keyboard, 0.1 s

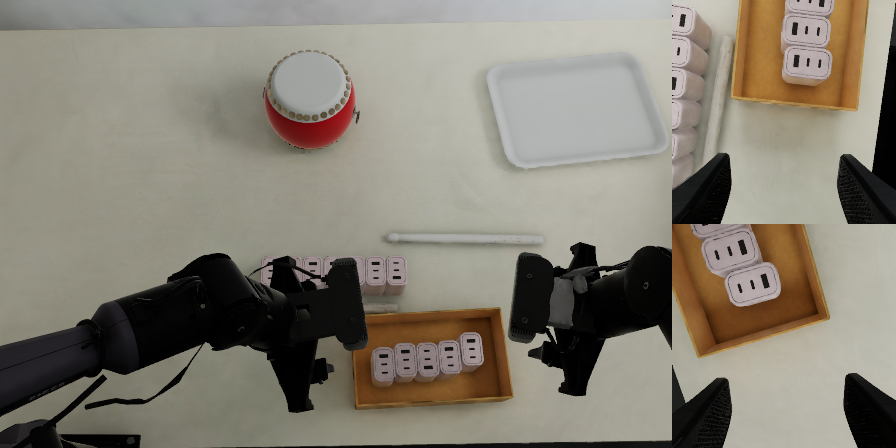R 239 712 160, -21 98 6, 22 -2 98, 59. L -25 706 142, 36 93 4, 14 -1 -99, 58. Camera 858, -1 93 38, 100 1 0

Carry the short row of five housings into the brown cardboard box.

R> a1 f1 s1
